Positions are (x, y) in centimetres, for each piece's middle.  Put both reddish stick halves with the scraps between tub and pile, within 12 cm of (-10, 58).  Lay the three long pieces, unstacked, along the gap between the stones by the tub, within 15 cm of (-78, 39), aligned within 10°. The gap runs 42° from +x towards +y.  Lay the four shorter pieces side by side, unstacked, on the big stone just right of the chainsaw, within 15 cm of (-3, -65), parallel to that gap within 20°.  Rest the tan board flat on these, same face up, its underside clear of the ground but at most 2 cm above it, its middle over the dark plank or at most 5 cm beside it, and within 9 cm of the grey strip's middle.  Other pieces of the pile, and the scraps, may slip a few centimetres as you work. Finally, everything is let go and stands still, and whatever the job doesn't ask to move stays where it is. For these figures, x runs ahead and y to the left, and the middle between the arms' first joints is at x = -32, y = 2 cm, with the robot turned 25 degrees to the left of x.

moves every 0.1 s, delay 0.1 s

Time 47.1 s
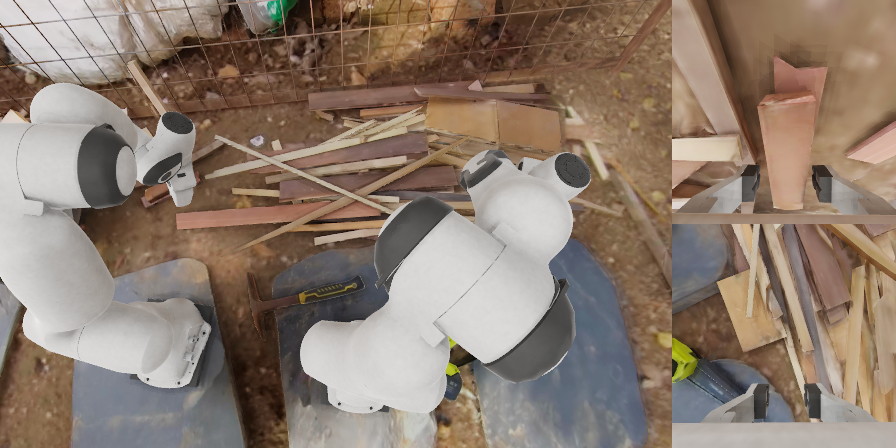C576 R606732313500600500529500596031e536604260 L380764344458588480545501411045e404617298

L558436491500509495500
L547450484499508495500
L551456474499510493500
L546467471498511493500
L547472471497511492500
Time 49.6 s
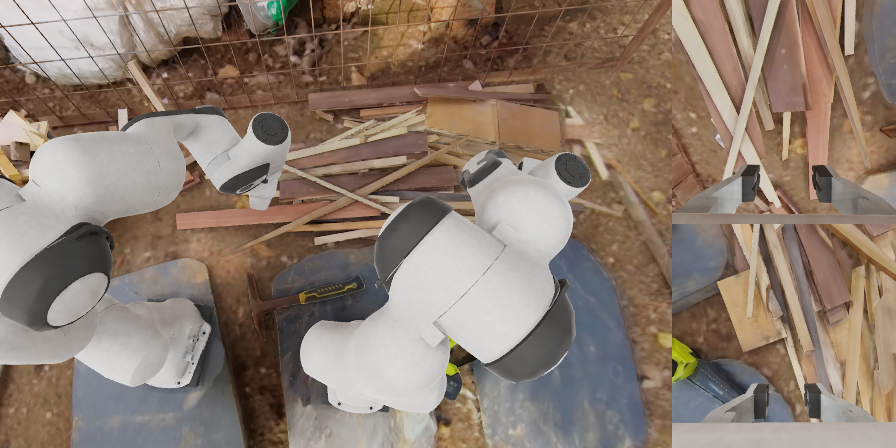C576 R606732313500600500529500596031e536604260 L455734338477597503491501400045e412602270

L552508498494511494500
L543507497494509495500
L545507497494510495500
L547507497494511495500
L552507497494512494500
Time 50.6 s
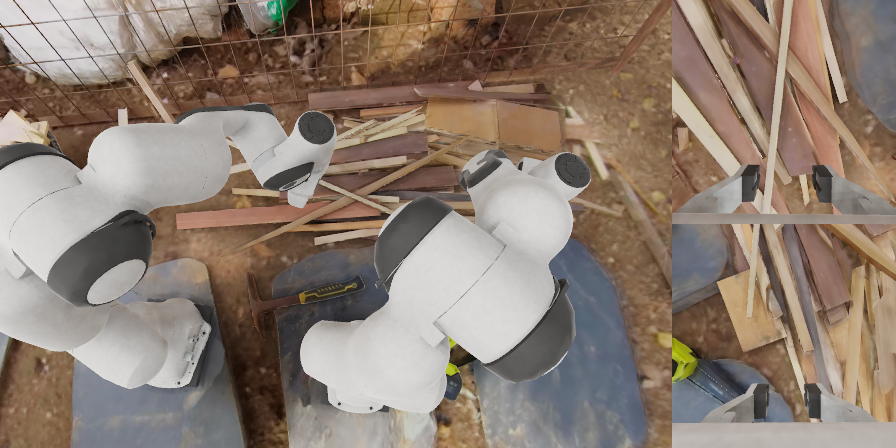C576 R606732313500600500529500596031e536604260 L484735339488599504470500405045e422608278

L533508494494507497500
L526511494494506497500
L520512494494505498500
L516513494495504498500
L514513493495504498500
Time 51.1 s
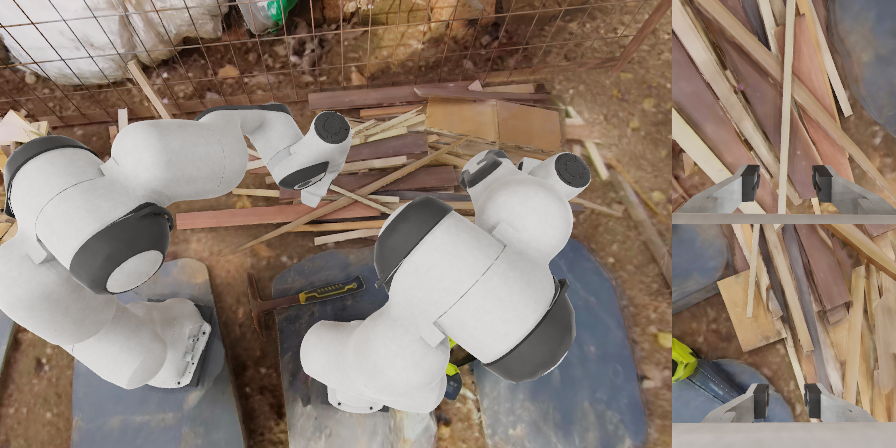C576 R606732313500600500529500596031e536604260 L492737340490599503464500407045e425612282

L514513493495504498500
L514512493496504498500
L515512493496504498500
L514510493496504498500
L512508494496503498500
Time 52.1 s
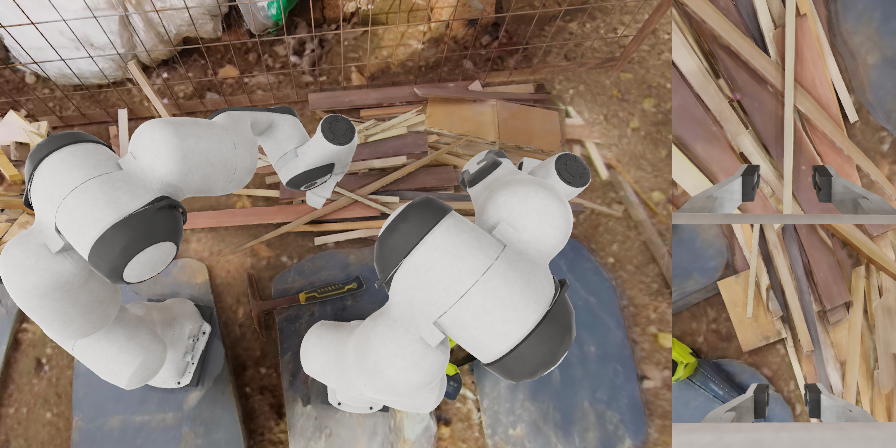C576 R606732313500600500529500596031e536604260 L496742339491600502461498408045e428615285

L504503496
L502502498
hold
hold
hold
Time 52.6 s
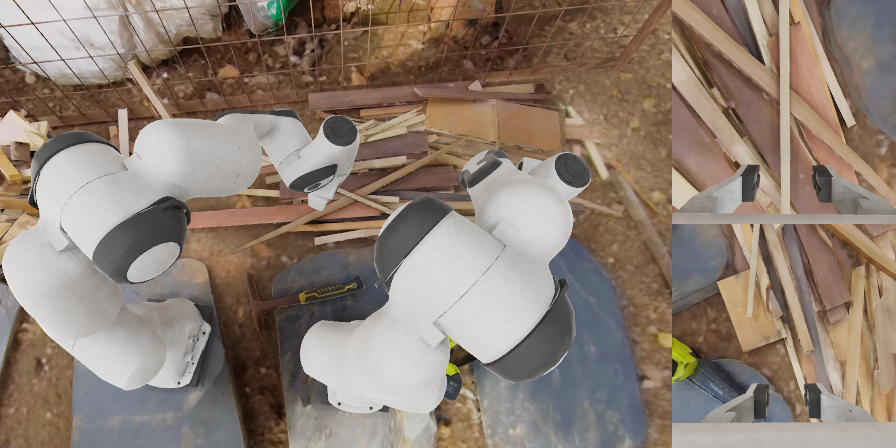C576 R606732313500600500529500596031e536604260 L497743338492600499459496409045e429616285

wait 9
L499508500500500500485
L498516500500499500485
L498519500
L499523500500500499506
L501522500
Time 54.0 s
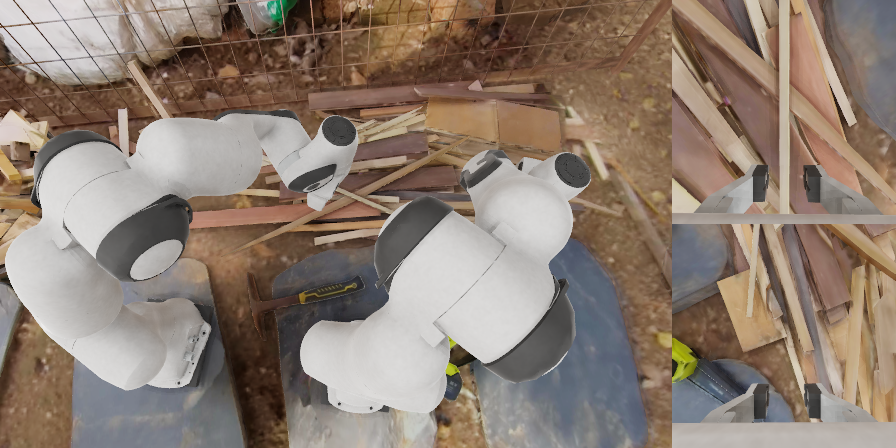C576 R606732313500600500529500596031e536604260 L496745338491600498460495408030e429616286

L502520501
L502517501
L502515502
L503514502
L503514502
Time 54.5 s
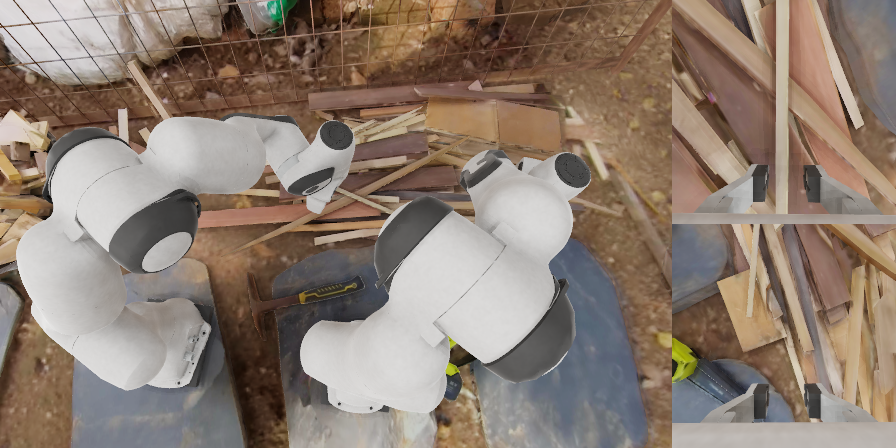C576 R606732313500600500529500596031e536604260 L495751337492600497461494408030e431619288

L503513502
L503511503
L504508503
L504506503
L504504503
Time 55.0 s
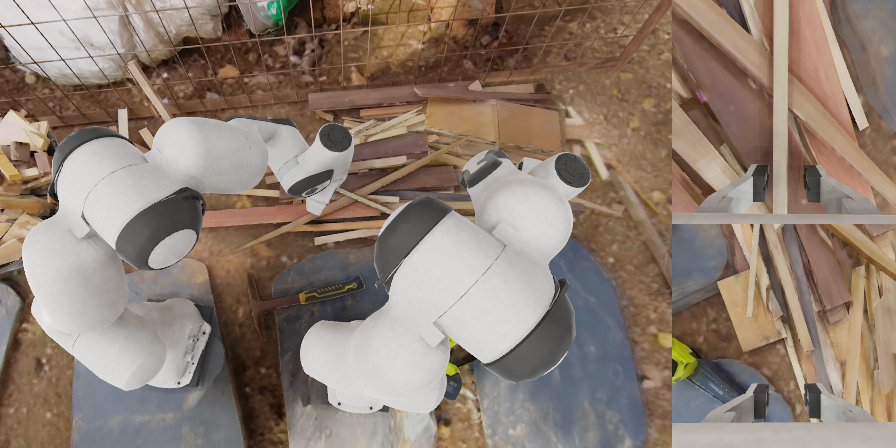C576 R606732313500600500529500596031e536604260 L495753337492600497461494408030e432620289

L504504503
L504504503
L503504503
L502504502
L501503501
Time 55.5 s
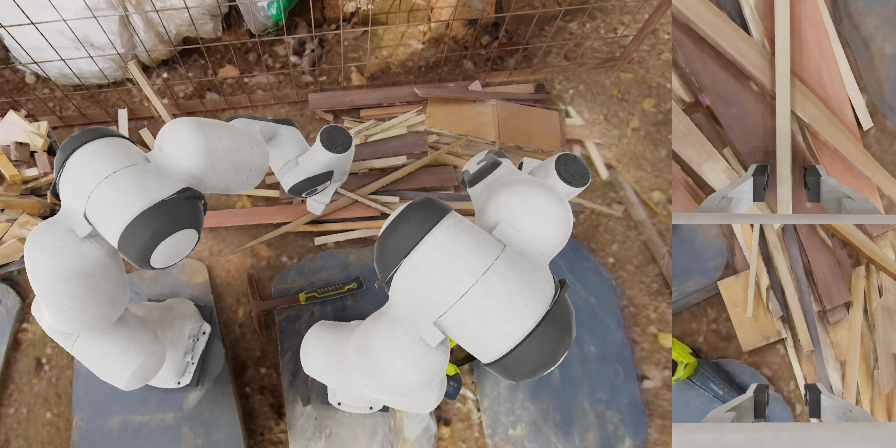C576 R606732313500600500529500596031e536604260 L496754338493600499459496409030e432621290

hold
hold
hold
hold
hold
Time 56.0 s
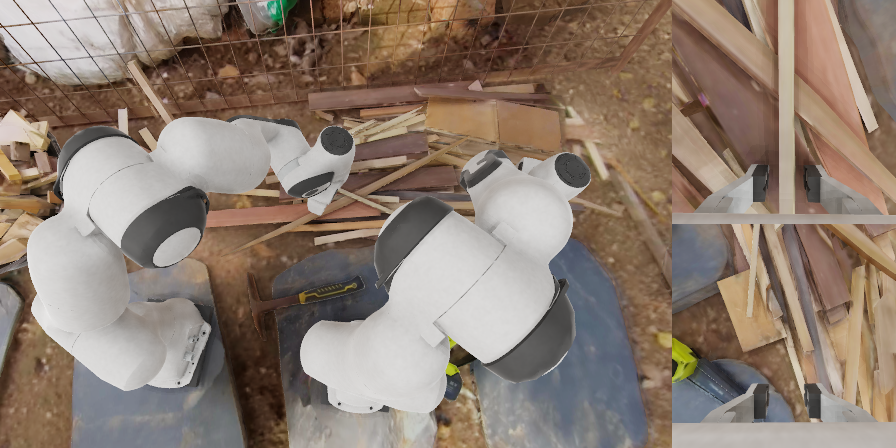C576 R606732313500600500529500596031e536604260 L496755338493600499460496409030e433621290

hold
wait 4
L499499500500500501470
L499499500500500501470
L499499500500500501486
L499499500500500500490
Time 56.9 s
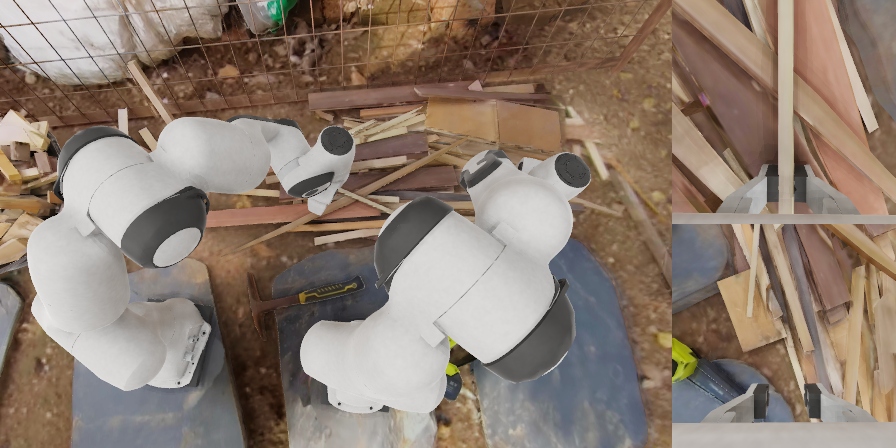C576 R606732313500600500529500596031e536604260 L496755338493600499460497408011e433621290

L499499500500500500490
L499499500500500500490
L499490500
L499482499
L499469499
L499458499
L499455497
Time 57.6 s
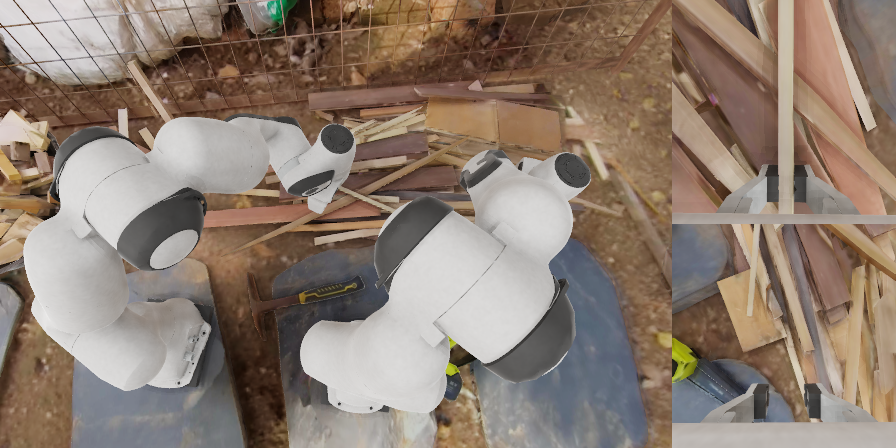C576 R606732313500600500529500596031e536604260 L496751339492600500460497408011e432620289

L498457495
L497470493
L496483492496499499490
L495494491496499499490
L495500491495499499490
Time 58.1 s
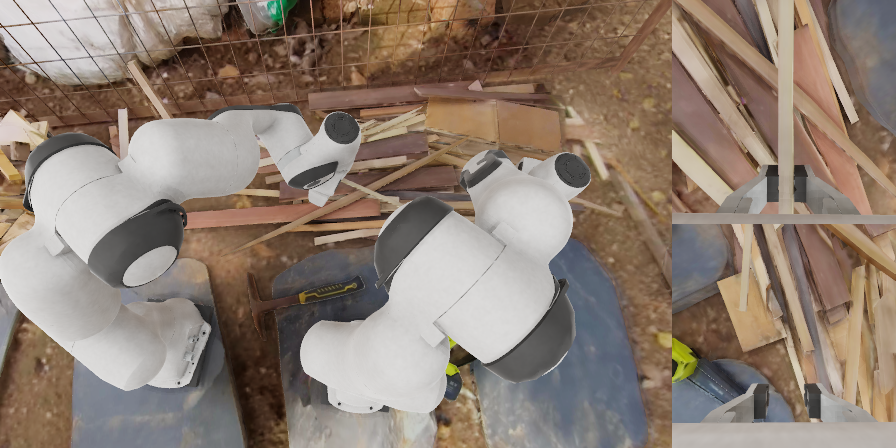C576 R606732313500600500529500596031e536604260 L497739340491600503460499408011e428614284

L496500491496499498490
L496500492496500498490
L497499494497500498490
L498497496
L499497498
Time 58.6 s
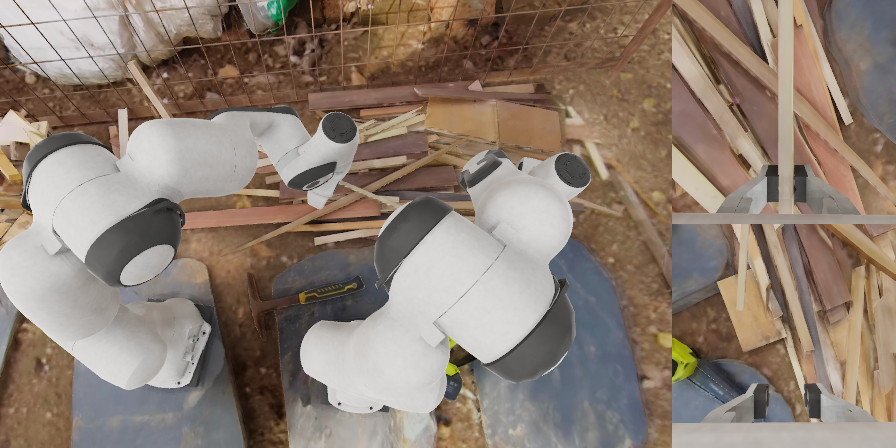C576 R606732313500600500529500596031e536604260 L496740338492600500461496408011e428614284

L500496499
L500498500
hold
hold
hold
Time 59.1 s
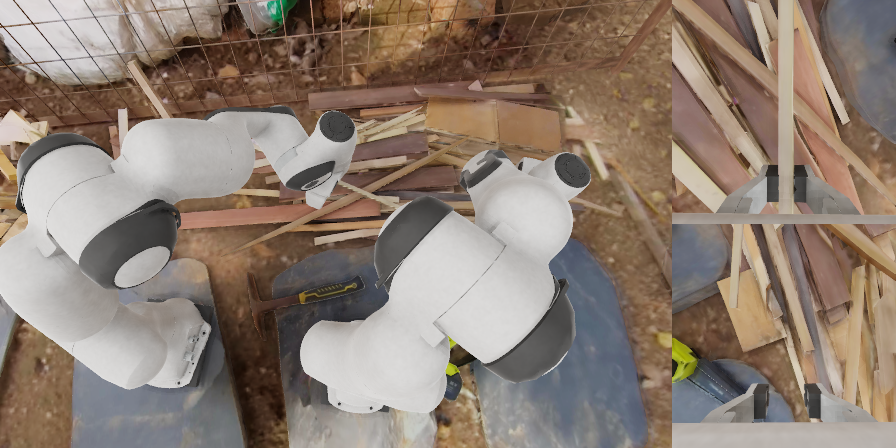C576 R606732313500600500529500596031e536604260 L496739338492600499461496408011e427613283

hold
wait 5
L489496497500495500490
L477491493500489500490
L464485489500483500490
L455479487501479500490
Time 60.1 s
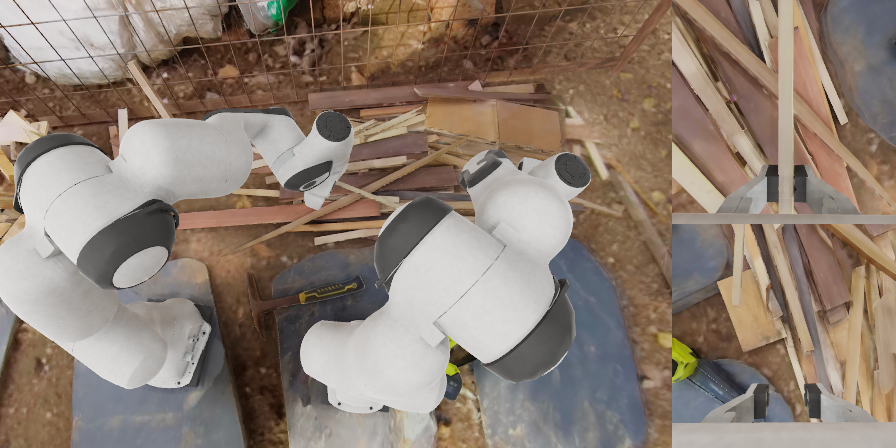C576 R606732313500600500529500596031e536604260 L494739337493600498464495407011e425612282

L457476486502480501490
L456474484502480501490
L456474483502479501490
L458476483502480500490
L456476483502480500490
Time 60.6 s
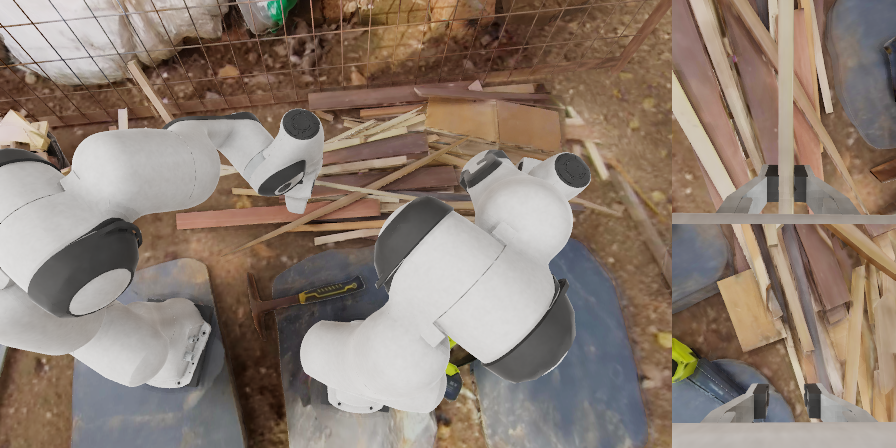C576 R606732313500600500529500596031e536604260 L479733333494600496486495401011e418605274

L455476483502480500490
L454476483502479500490
L466481487502484501490
L466480487502485501490
L465479486501484501490
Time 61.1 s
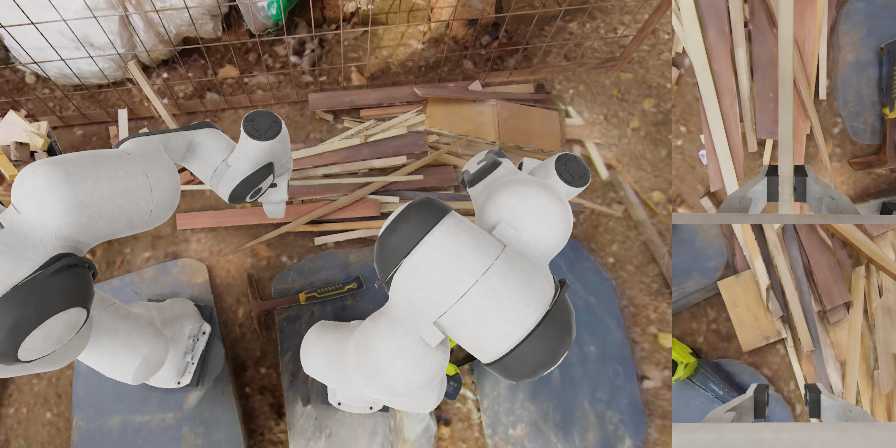C576 R606732313500600500529500596031e536604260 L464727329495600496507496400011e409599262

L460477485501483501490
L465480487500486501490
L463478486501486501490
L461476485500485501490
L458475484500484501490
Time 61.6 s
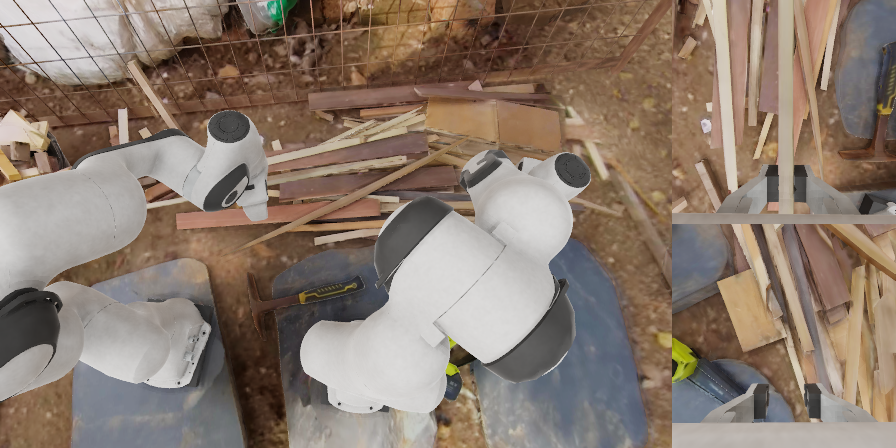C576 R606732313500600500529500596031e536604260 L451721326496600496523497403011e402597251

L465478486500487501490
L464477486501487501490
L462477485501487501490
L458476484500486501490
L466479486500489501490
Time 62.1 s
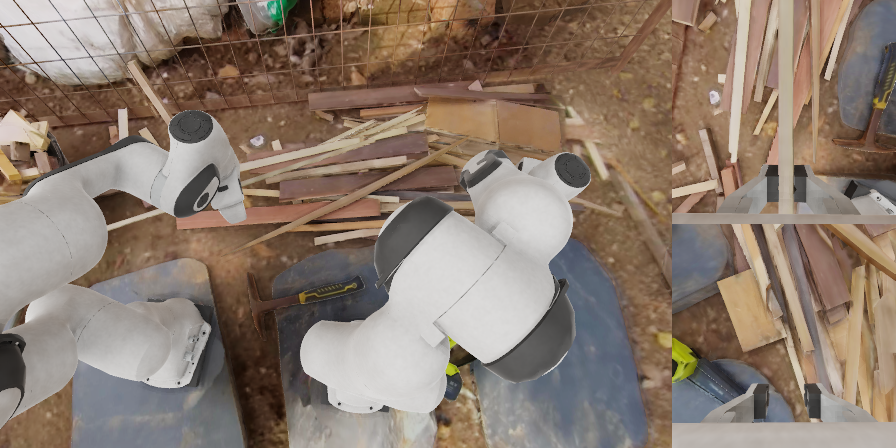C576 R606732313500600500529500596031e536604260 L438715323497600495536497407011e395597238

L464477486501489501490
L463477486501490501490
L458475485501489501490
L464479488501491501490
L461478488501492502490
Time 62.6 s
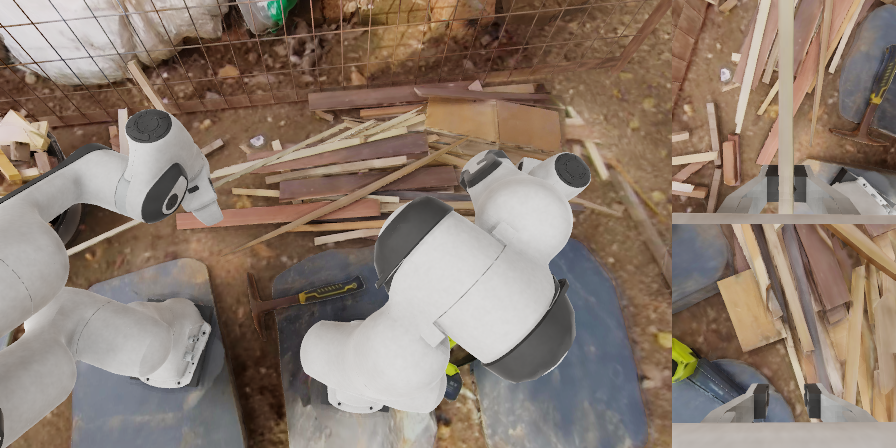C576 R606732313500600500529500596031e536604260 L425709319499600494547496412011e390599225

L458478487501493502490
L453476487501493503490
L460480489501495503490
L459479488502495503490
L458480487501495503490
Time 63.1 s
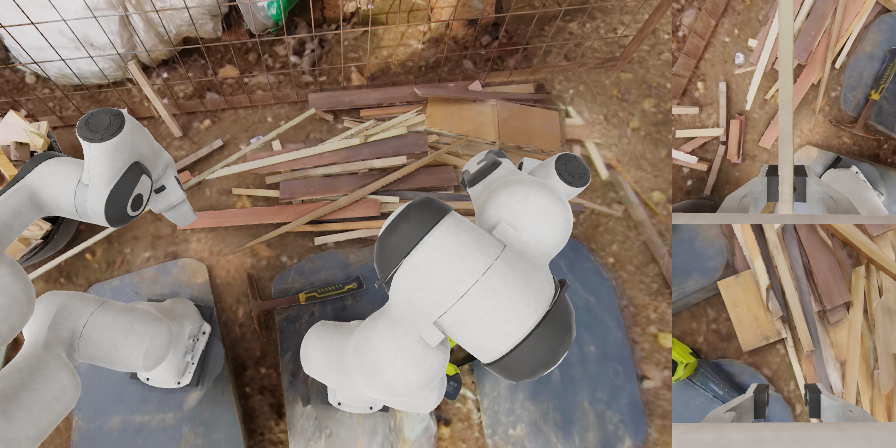C576 R606732313500600500529500596031e536604260 L412703316500600494556495417011e387604212

L453479485501495503490
L460482487501496503490
L458482485501496502490
L457483483501496503490
L452483481501495503490
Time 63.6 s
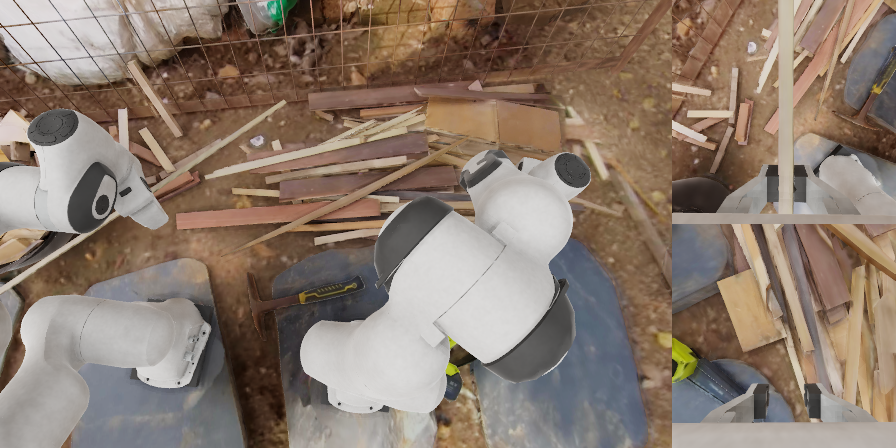C576 R606732313500600500529500596031e536604260 L399698313501600495561496421011e388609202

L460485484501496503490
L459486482501496503490
L457487480501496503490
L452487477500496503490
L460489480500496503490
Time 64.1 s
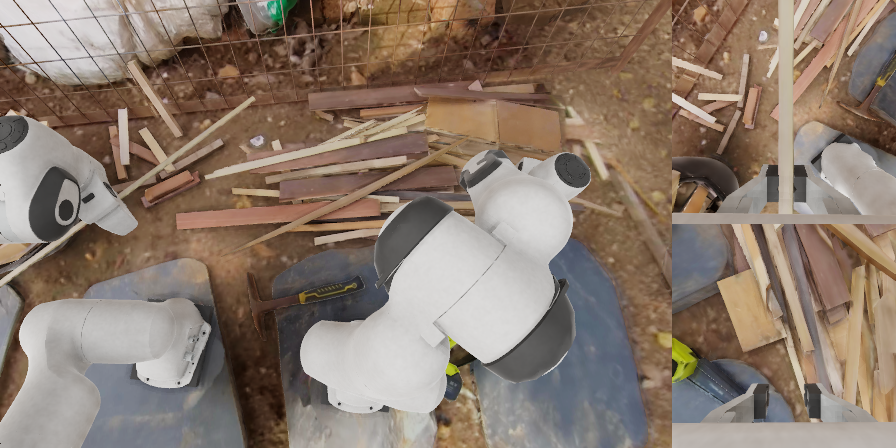C576 R606732313500600500529500596031e536604260 L385694308501600496565496424011e391614194

L460491478500496503490
L458491476500497503490
L454492474500497503490
L461493477500497502490
L461494475500497502490
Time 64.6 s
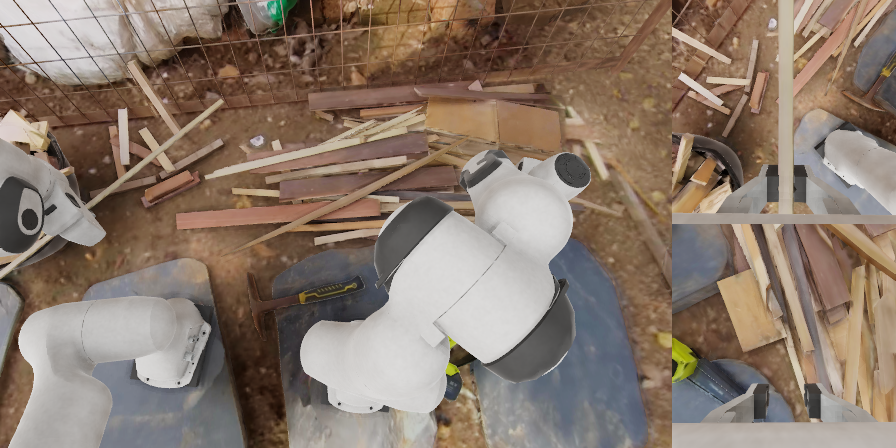C576 R606732313500600500529500596031e536604260 L371692302501600496569497427011e396619188

L459496473500498503490e508518483
L455497470499498503490e509518484
L463497474499498503490
L464497472500498502490
L462498469499498503490
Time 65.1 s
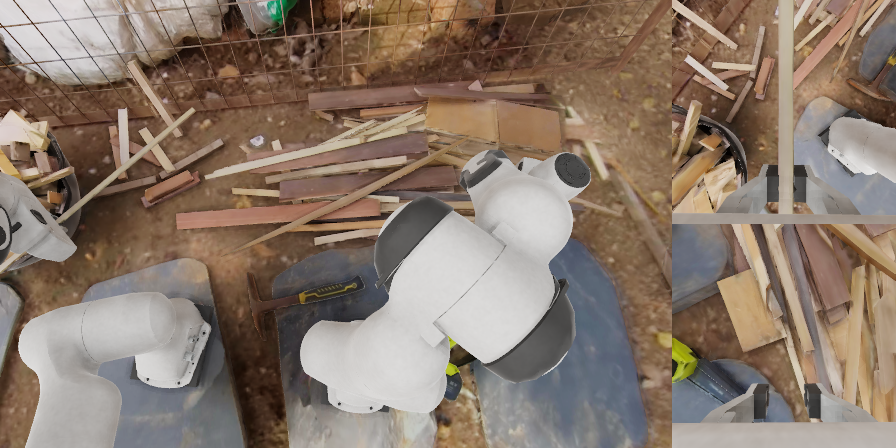C576 R606732313500600500529500596031e536604260 L358692295502600497570497429011e400622185

L458500465499498503490
L465499469499498503490
L466501467499498502490
L466502464499498503490e510516488
L463505460499498503490e511517488
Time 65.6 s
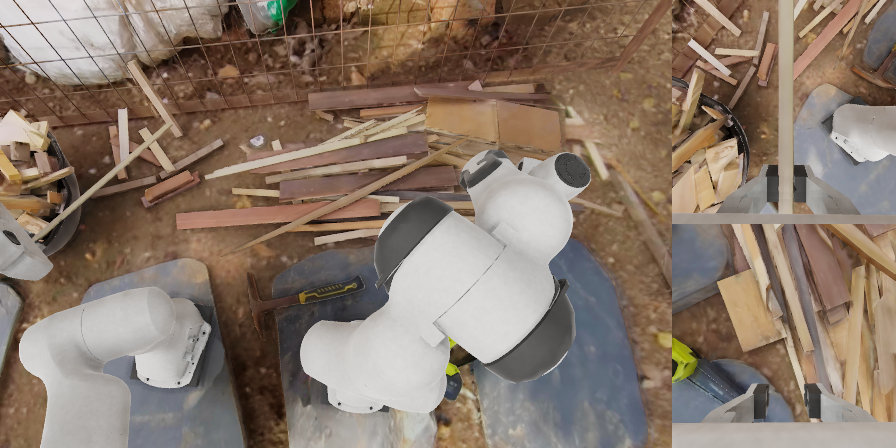C576 R606732313500600500529500596031e536604260 L347694286501600498571498430011e405625183

L470503466499498502490
L472504463499497502490
L473506460498497502490
L471509455498497502490
L476507461498497502490e513517491
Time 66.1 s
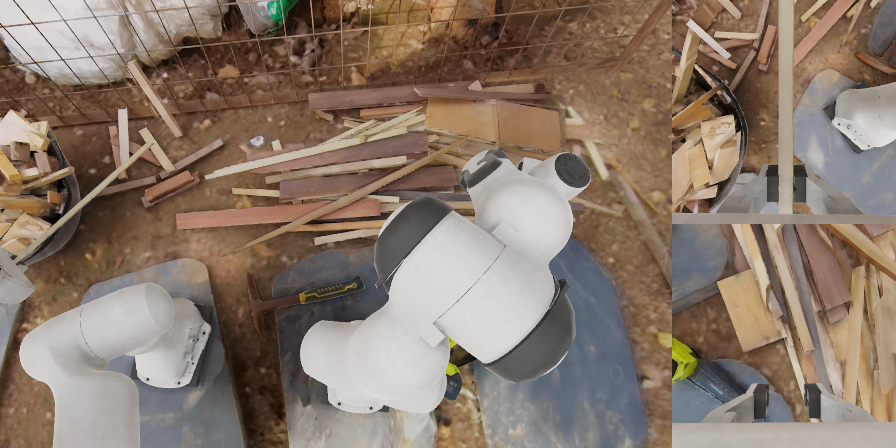C576 R606732313500600500529500596031e536604260 L337697276501600499572498431011e409628182

L478509459499497502490e516520490
L480510457499497502490
L480513453499497502490
L484511459499497502490
L486512457498496502490
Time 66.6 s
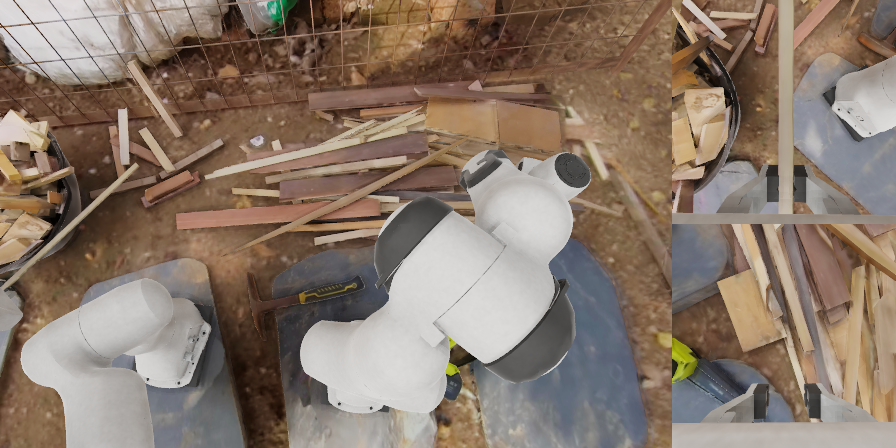C576 R606732313500600500529500596031e536604260 L330702263502600499574498433011e415631181

L487514456498496503490
L487518452498496503490e523522494
L490515460499497502490e519521493
L493516460500496502490
L494517459499496502490
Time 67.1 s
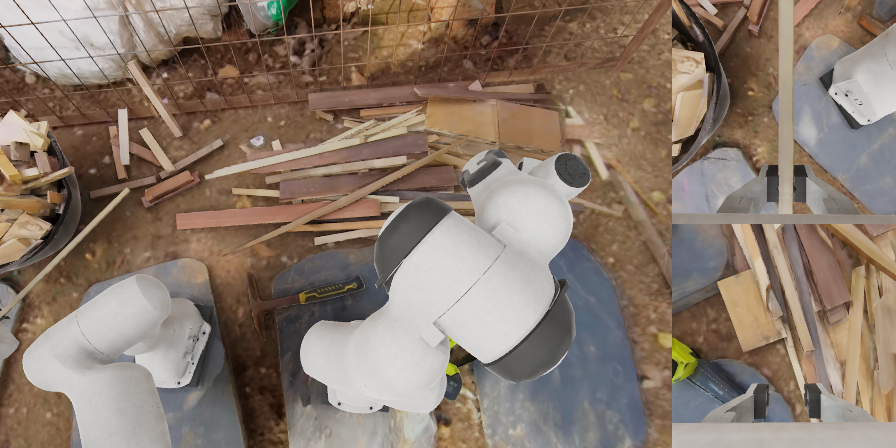C576 R606732313500600500529500596031e536604260 L326708249502600499576498435011e422634181

L493519453499496503490
L495516460499496503490
L495517459499495503490
L494518457498495503490e519516500
L494522453498494502490e517516500
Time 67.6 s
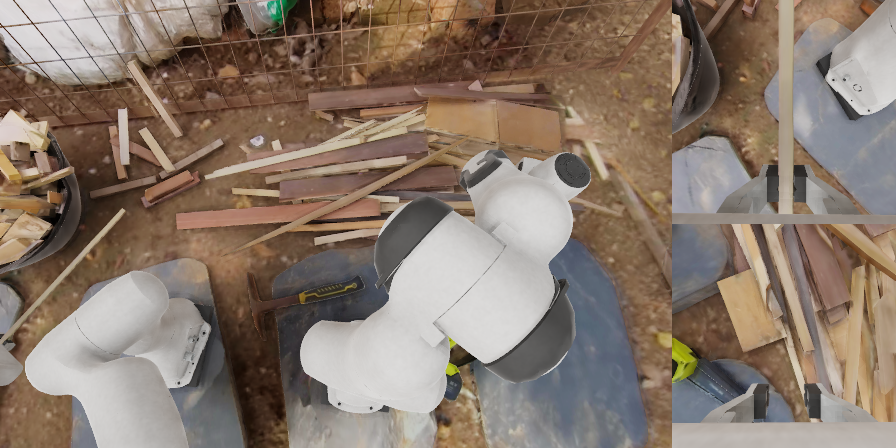C576 R606732313500600500529500596031e536604260 L325715236502600500578499438011e428638182

L494518461499495502490
L493518459499493502490
L492518455498492502490
L492521449498491502490
L493518455498493501490
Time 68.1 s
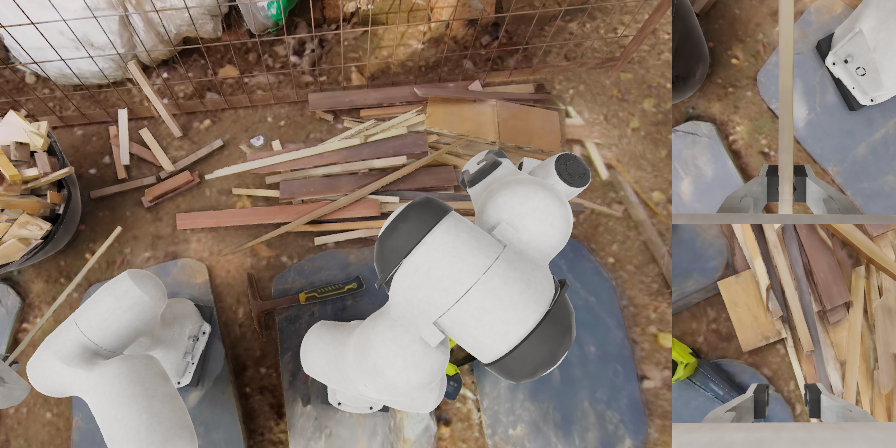C576 R606732313500600500529500596031e536604260 L324722225501600501582500443011e432641182

L495520453497491501490
L495523451496489501490
L495526447496487500490
L497523454496489500490
L498525452495486499490
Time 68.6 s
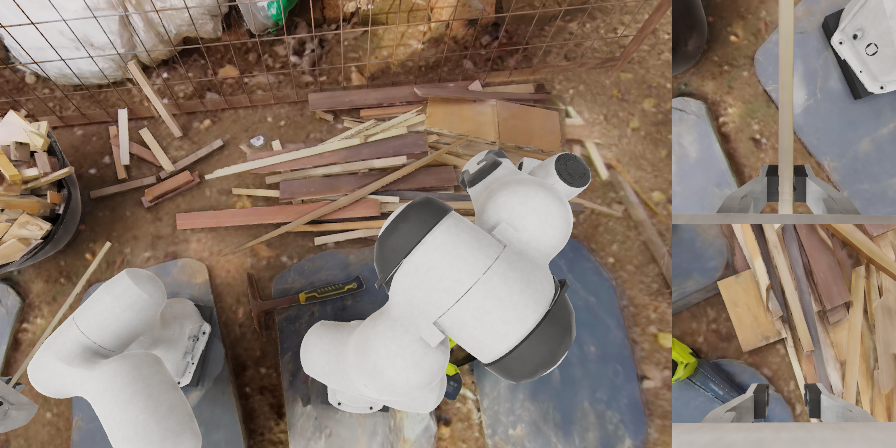C576 R606732313500600500529500596031e536604260 L323729213500600504587503451011e435644182

L499527450494483499490
L500530447494481498490
L501533446494477498490
L501535445493474497490
L500528456493478497490
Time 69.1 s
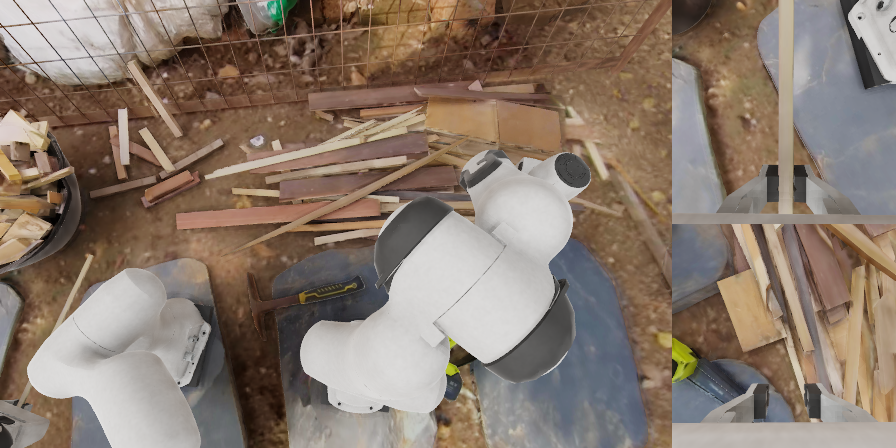C576 R606732313500600500529500596031e536604260 L323738200498600506595504468011e435646181

L500529457493477497490
L500530456493475497490
L501536454493474497490
L502541453493474497490
L502537459494479497490
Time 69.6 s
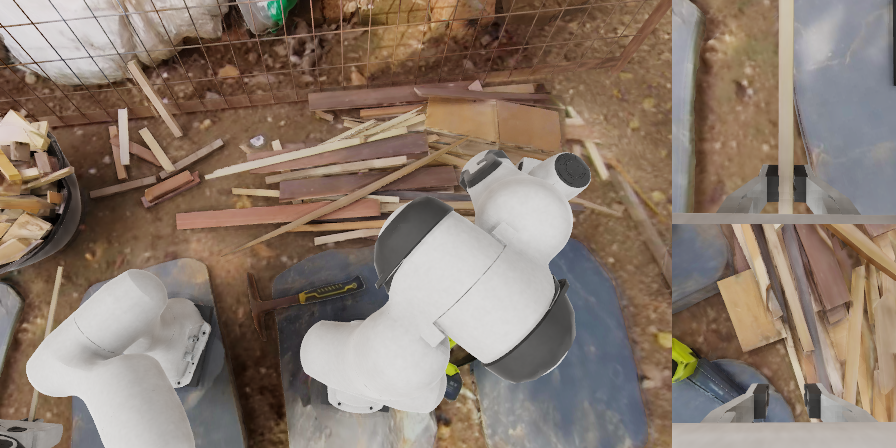C576 R606732313500600500529500596031e536604260 L323748189498600506600502495011e433649178

L500538467494484497490
L499536474494489498490
L497536479494492498490
L497527484495493499490
L496525485496494499490
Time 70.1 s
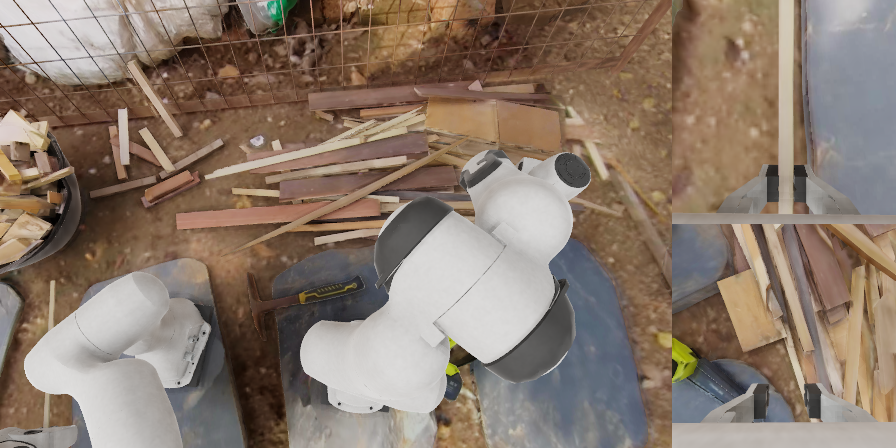C576 R606732313500600500529500596031e536604260 L325760183499600504600500508011e429652175

L496523486496495499490
L497523485496496500490
L497522486496496500490
L497519486496496500490e492512493
L497518486495496499490e492510493
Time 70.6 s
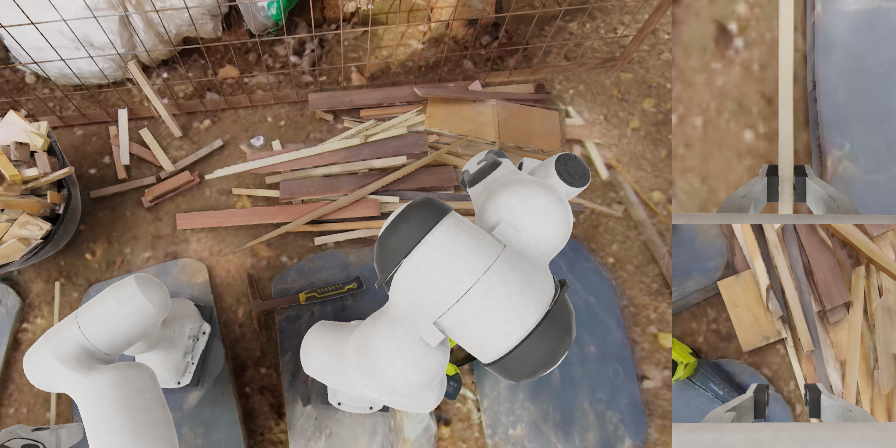C576 R606732313500600500529500596031e536604260 L325766182500600505600500509011e427656173

L497517485495496499490
L497517485495496499490
L497518485495496499490
L497516486495495500490
L498513486495495500490
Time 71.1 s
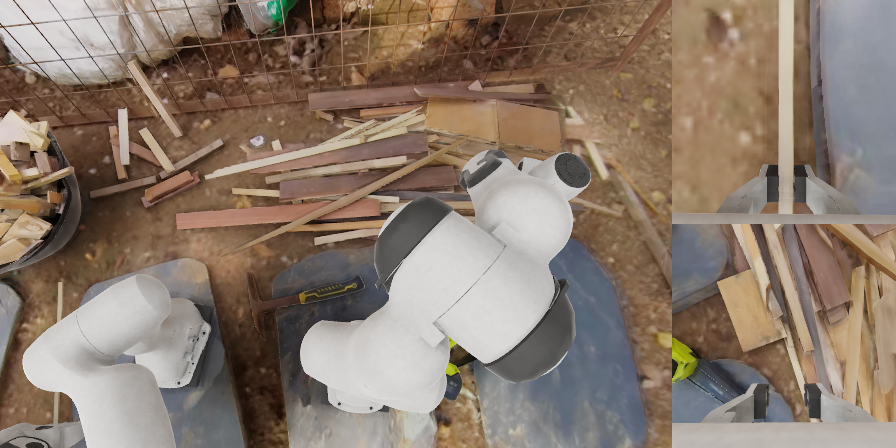C576 R606732313500600500529500596031e536604260 L324769182500600504600500509011e426657172

L498511486496496500490
L498509486495496499490
L498509485495496499490
L499509485495496499490
L499508488496497499490
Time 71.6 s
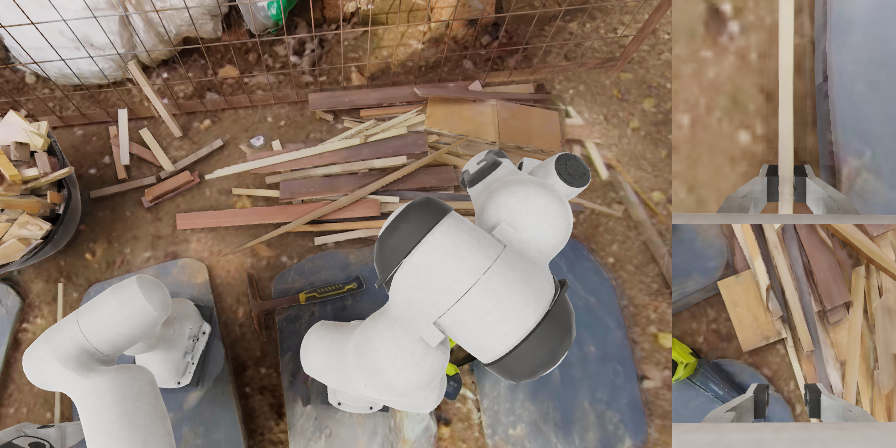C576 R606732313500600500529500596031e536604260 L324770181499600503599500510011e426658171

L499506492498498499490
L499503496
hold
hold
hold
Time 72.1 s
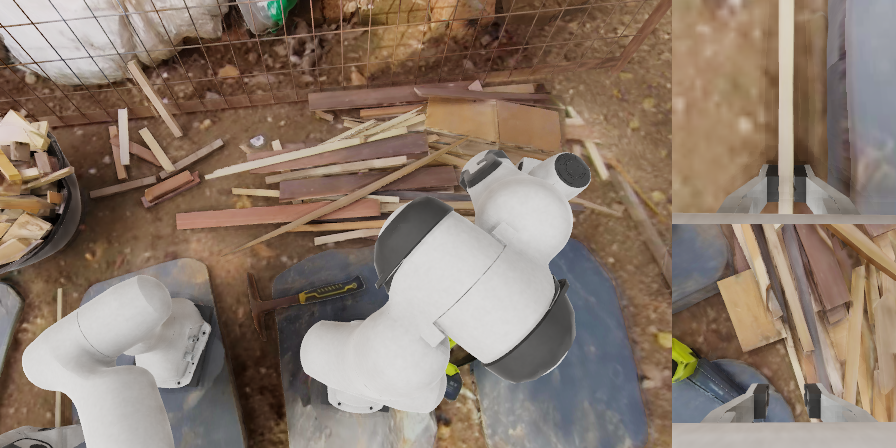C576 R606732313500600500529500596031e536604260 L323772179500600501599500513011e425660171

L501498501
L501498500
L501498500
L501498500
L501498500
L501498500
L501498501
L501498501
L502499501
L502499501
L502499501
L502499501500500500514
L502499501500500500511
L502499500500500500511
L502499500
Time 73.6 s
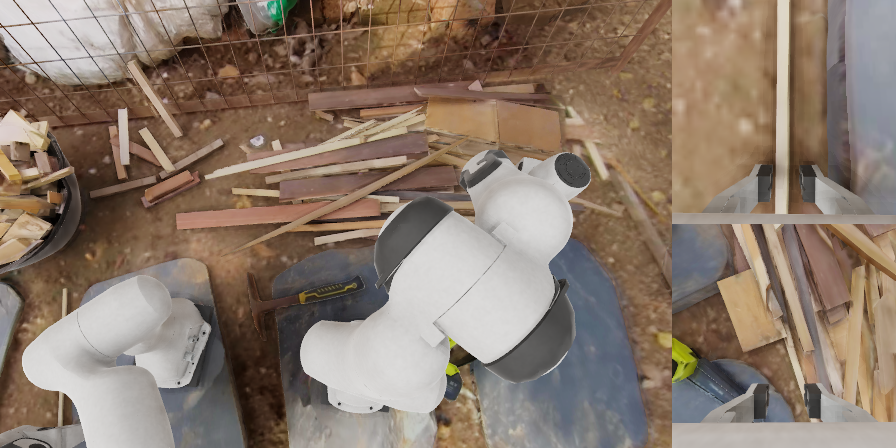C576 R606732313500600500529500596031e536604260 L323772179500600501599500512023e425660171

hold
hold
hold
hold
L500483500
